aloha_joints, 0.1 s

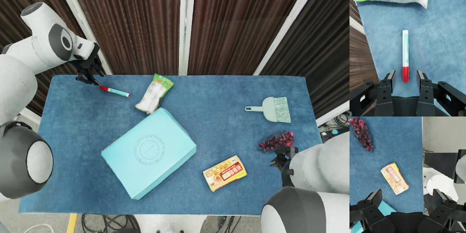R joints 0 -42 0 -155 0 112 44, 318 -247 310, -3 1 -100, -100 -2 3, 85. L joints 14 45 -2 -80 -14 117 77, 696 351 104, -6 -26 -96, -98 22 1, 36. Camera 256 -8 868, 36 4 -93, 9 -100 -1
[0.240, 0.788, -0.037, -1.391, -0.242, 2.047, 1.345, 0.42, 0.008, -0.725, -0.004, -2.699, 0.001, 1.948, 0.775, 1.00]

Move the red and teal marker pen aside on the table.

[0.217, 0.817, -0.045, -1.440, -0.245, 2.132, 1.333, 0.42, 0.008, -0.725, -0.004, -2.699, 0.001, 1.948, 0.775, 1.00]
